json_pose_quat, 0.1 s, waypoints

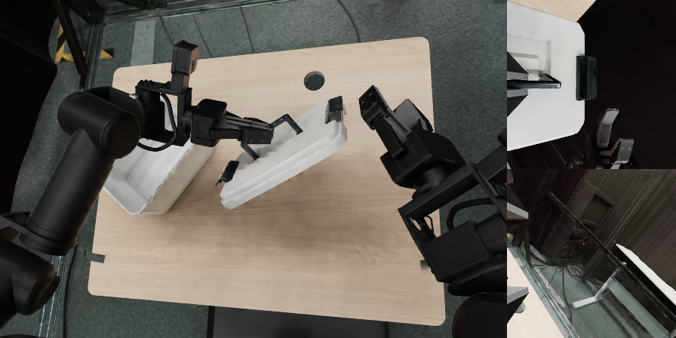R 345 -236 313, 88 39 -27, 4 -63 -77, 67. L 337 -43 216, -16 -96 -22, -66 -6 75, 9. Camera 150 -199 811, 20 27 -94, 6 -96 -26
{"right": {"position": [0.345, -0.236, 0.313], "rotation": [0.376, -0.771, 0.203, -0.471], "gripper": 0.067}, "left": {"position": [0.337, -0.043, 0.216], "rotation": [0.604, 0.708, -0.326, 0.163], "gripper": 0.009}}

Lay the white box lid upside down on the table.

{"right": {"position": [0.323, -0.214, 0.329], "rotation": [0.428, -0.732, 0.259, -0.462], "gripper": 0.059}, "left": {"position": [0.342, -0.041, 0.233], "rotation": [0.634, 0.716, -0.247, 0.155], "gripper": 0.000}}
